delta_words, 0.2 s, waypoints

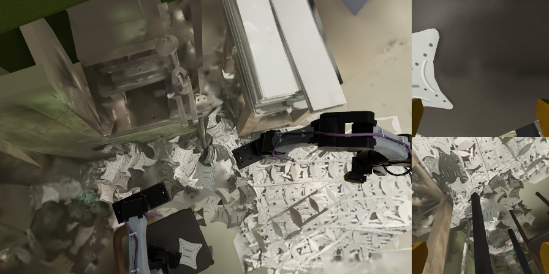R 527 998 111, -16 98 -7, -26 -11 -96, 92. L -184 1322 -260, 1 100 7, -96 -1 26, 93. Camera 1759, 0 98 21, 100 0 0

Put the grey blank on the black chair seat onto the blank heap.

R left 23 up 13 away 7 tipnear 2 ccw 3 tipleft 3 open 1 L away 1 tipaway 1
